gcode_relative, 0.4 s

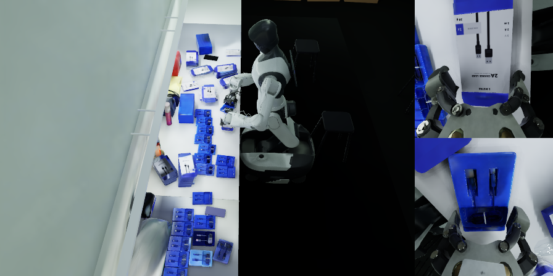R 297 -68 10, 17 30 -94, 88 -48 1, 110. L 306 178 20, 4 -55 -83, -99 8 -11, 119. Camera 324 2261 2208, 5 -66 -75, -100 -7 -1

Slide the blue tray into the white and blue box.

T1 G91 G1 X-8.2 Y11.5 Z-0.5 A-0.3 B0.0 C15.3 S107.7
T2 G91 G1 X0.0 Y0.0 Z0.0 A0.0 B0.0 C0.0 S114.2
